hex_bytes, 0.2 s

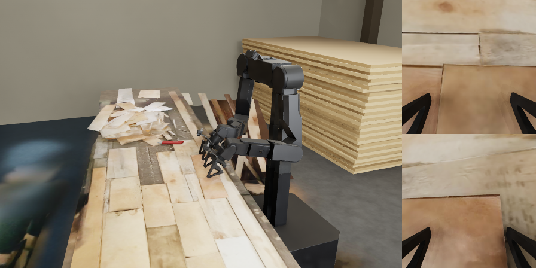R 7 777 1797, -62 76 -17, -14 10 99, 99. L 31 774 1604, -66 75 -3, -15 -9 99, 99. Camera 798, 0 34 94, 100 0 0

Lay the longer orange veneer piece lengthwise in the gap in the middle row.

7E87F18157FF80C8050197D77F882680080080001D
